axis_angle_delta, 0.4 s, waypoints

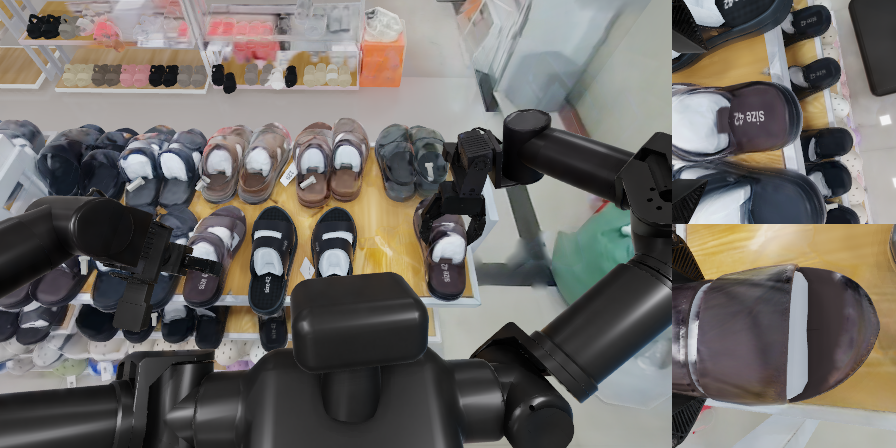R 346 -253 82, -31 2 -95, -8 -100 0, 88. L 300 312 105, 29 -4 -96, 23 97 3, 103. Camera -40 19 845, 51 -2 -86, -4 -100 0

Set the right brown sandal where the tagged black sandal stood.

right position: 0.0 0.0 0.0; rotation: -0.11 0.61 0.79 0.1; gripper: 6.0
left position: -1.9 1.1 -1.7; rotation: -0.24 0.46 0.85 4.2
